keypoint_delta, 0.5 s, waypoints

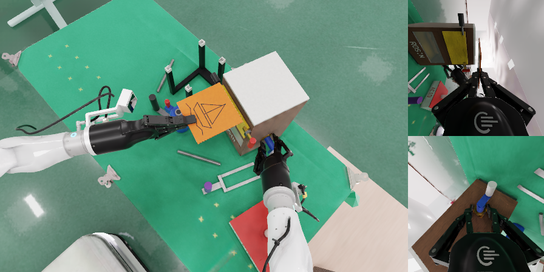R 199 789 271, 10 59 80, -71 61 -36, 41. L -31 599 259, 98 -6 19, -6 -100 -1, 3. Camera 895, 0 94 34, 100 0 0

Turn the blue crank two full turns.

R501484467503498501497504498 L500500500500504500500495500
